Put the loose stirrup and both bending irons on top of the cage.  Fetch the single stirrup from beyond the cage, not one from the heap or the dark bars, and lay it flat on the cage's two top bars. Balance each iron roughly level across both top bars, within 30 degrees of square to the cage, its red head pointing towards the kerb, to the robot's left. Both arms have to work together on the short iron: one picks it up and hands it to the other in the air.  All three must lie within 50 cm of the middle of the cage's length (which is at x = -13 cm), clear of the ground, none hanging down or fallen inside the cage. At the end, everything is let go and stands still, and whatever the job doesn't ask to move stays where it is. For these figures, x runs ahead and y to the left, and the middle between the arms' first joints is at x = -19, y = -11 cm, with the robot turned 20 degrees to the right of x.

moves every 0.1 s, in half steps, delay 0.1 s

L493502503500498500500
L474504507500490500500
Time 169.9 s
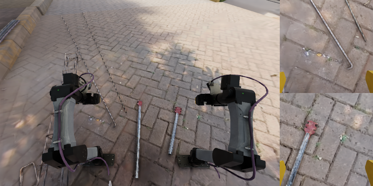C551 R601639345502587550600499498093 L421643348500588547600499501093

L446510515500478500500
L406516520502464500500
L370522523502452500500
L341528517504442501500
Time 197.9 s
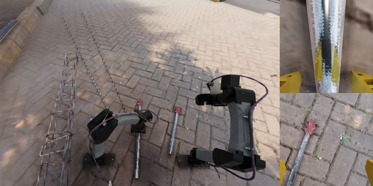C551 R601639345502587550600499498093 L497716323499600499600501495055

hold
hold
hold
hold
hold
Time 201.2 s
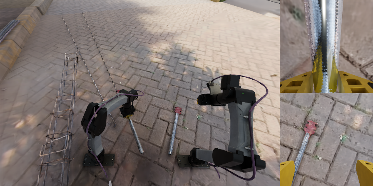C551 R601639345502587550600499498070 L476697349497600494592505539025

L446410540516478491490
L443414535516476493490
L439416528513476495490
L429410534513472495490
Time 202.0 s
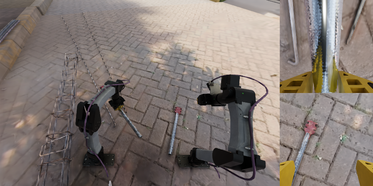C551 R601639345502587550600499498070 L458687360500600497579502561025

L438426519513478497490
L435428519513476497490
L433432514511476498490
L423428516511474498490
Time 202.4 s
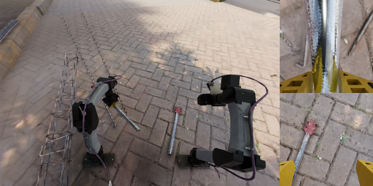C551 R601639345502587550600499498070 L447682363501600498570501572025

L438434513513478499490
R491508494500502500500 L433434508513478499490
R484518488502504500500 L430434503510476500490
R478526481502506500500 L419428505510474500490
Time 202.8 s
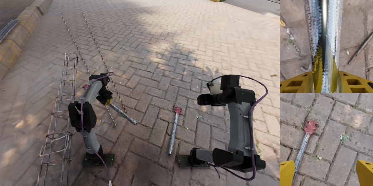C551 R600642344501588548600500499070 L437678366501600499560500580025

R485510486506506499500 L436436504512478501490
R483506486513510497500 L431444497512476501490
R479514483515512497500 L428450491512476501490
R471530475513512497500 L416450492512472503490
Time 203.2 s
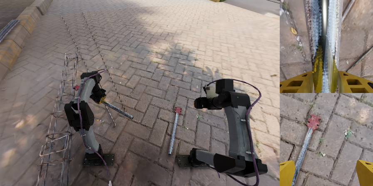C551 R595647340501588547600500498070 L426676367501600499549500587025

R483514486513512497500 L431450497514478503490
R482514490515516497500 L429452495514478503490
R480520489515518497500 L428454491514476503490
R470534477513518499500 L417454488514472503490
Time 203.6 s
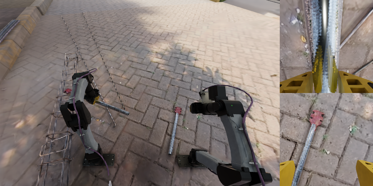C551 R590652336503587548600499495070 L414675366502600499537500593025

R483518484513518499500 L433454489514478503490
R486516487515520499500 L429454487515476505490
R482522488516522499500 L428454482515476505490
R472536478515520499500 L416452480515474505490
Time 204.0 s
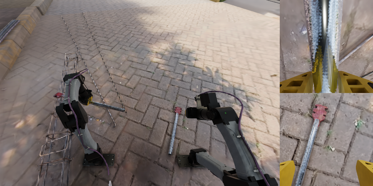C551 R585658332506587550600498492070 L403675364502600500525500597025

R485520486515520499500 L434452484515478505490
R488518487516522499500 L430454481515478507490
R485522486516524499500 L431454477515478507490
R474536478515522499500 L420454472515474507490
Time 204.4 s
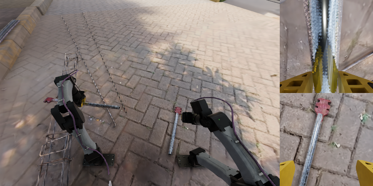C551 R579664327508586551599498488070 L392675360502600500512500599025

R486522487514522501500 L435452478514478509490
R490520488516526501500 L432452473514476509490
R487524485516526501500 L433452469514476509490
R475534476516524501500 L424452463514474509490
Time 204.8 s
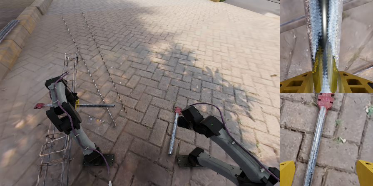C551 R573670323511584553599498484070 L382675356501600501499499600025

R489524483514522501500 L437452470514480511490
R493526484513526499500 L436452466514478511490
R492534482513526497500 L437450462514478511490
R482546471511524494500 L428450456514474513490
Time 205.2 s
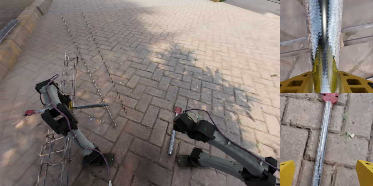C551 R568674319510582556598502479070 L372675349501600501487499599025

R496534481508522493500 L442452467514480513490
R498536483509524496500 L439454460512478513490
R496542481511524494500 L439458458512478513490
R493544478511520494500 L441458461510478512490
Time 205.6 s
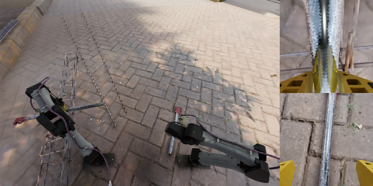C551 R562682315514582556596502473070 L364676343501600502475499597025

R500548492511518494500 L452476467504482511490
R510546508511516496500 L468490479498488510490
R513544515513512499500 L482496490494494509490
R510536519511508498500 L487498493494498509490
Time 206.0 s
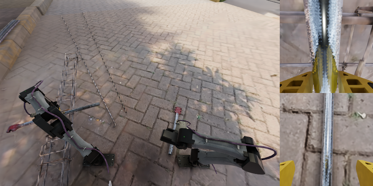C551 R561690313519581555595499468070 L358679338502600499467502594025

R510528521511506498500 L489494494494500509490
R512522521509504496500 L491488496495500511490
R512518519509502496500 L493486496495500511490
R513514515508500492500 L493488496498500510490
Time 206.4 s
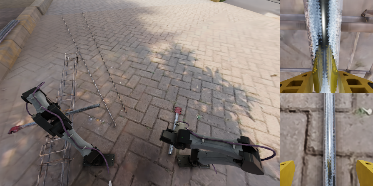C551 R561695315518581556594503465070 L358682338503600494466507594025

R515512514506498491500 L493492496496500507490
R515514514506498489500 L493496494497500505490
R520516512506498489500 L493502494495500505490
R518512512505498489500 L493502494
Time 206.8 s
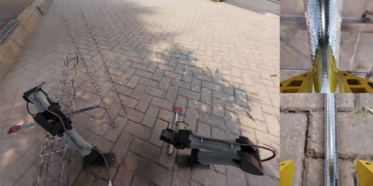C551 R561698316518581556594504465070 L358683338502600492466508594025

R516506510505498489500 L495502497
R514500509505498489500 L495502497
R515500505505498489500 L495500497
R517500506505498489500 L495500497
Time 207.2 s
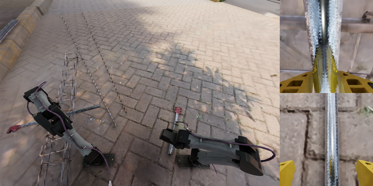C551 R561699316517581557594504465070 L358683338501600491466509594025

R518500504505500489500 L495500497
R516500503504500491500 L497500497
R514500503504500493500
R510500500501500494500
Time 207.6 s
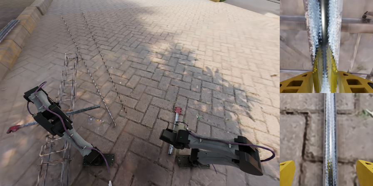C551 R562699317520579558594502466070 L358683338501600491466509594025

R506498499
R504498499
R504498499
hold
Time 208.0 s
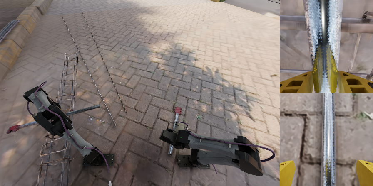C551 R563699317520578559594501466070 L358683338501600491466509594025

hold
hold
hold
hold
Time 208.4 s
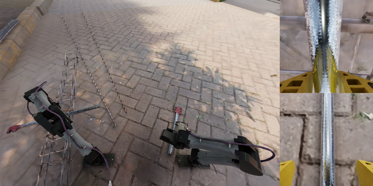C551 R563699317521578558594500466070 L357683338501600490466509594025

hold
hold
hold
hold
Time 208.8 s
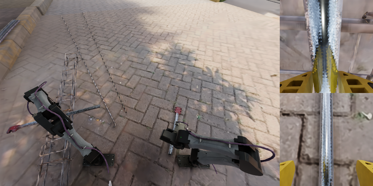C551 R563699317522578558594500466070 L357683338501600490466509594025

R496500499500500502486 L500500500500500500514
R496498501500500502486 L500500500500500500513
R496500501500500502492 L500500500500500500511
R496500499 L500494500
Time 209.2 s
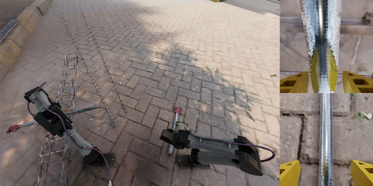C551 R563699317522578558594500466057 L357684338500600491467509594036

R496500499 L500494498
L500494498
L500494498
L500494498
R500514508500502502500 L500474498503500503500
R504530517 L500454500505500507500
R507548524502504502500 L502444500510500508500
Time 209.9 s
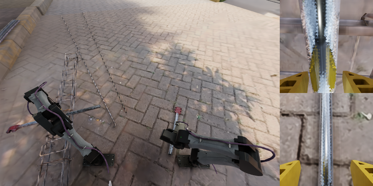C551 R564699318522578558593500464057 L357682338499600492467508594036

R507558522500502500500 L504442499514500509500
R502556519 L507446495516500510500
R494546517 L509444498519500508500
R491540514503498507500 L510452500519502506500
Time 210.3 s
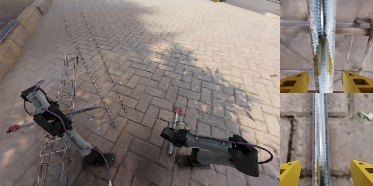C551 R567706321525578557593498462057 L356677338495600495466502594036

R492536510501498506500 L511464505518502504500
R494532509 L511474506518502502500
R494526507 L510480508516504501500
R497526505 L508476508516504501500
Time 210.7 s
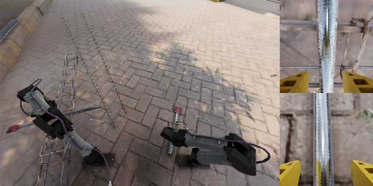C551 R566709322524579557593499463057 L356674337494600499465499594036

R497528503 L506470510518504502500
R501530504 L506466510520502502500
R500526502 L504466509518502504500
R500520502 L506468511516502503500
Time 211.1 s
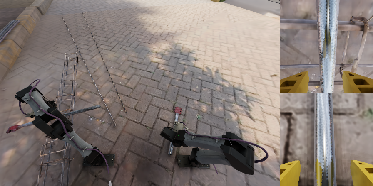C551 R566711322524579557593499463057 L356673337495600502465496594036

R498516500 L505472513513504505500
R500516498 L506472511513504505500
R502516498 L504472511513504505500
R502516498 L504472511513502505500
